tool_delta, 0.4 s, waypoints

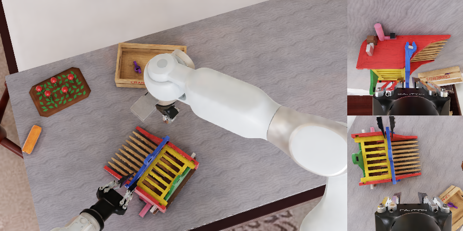R -38 1181 408, -8 100 5, -72 -9 69, 41. L -107 1261 254, 52 50 69, -80 -2 61, 21. Camera 1458, 0 95 33, 100 0 0

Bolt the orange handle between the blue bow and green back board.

R467454500500501505501 L504535470496503496501
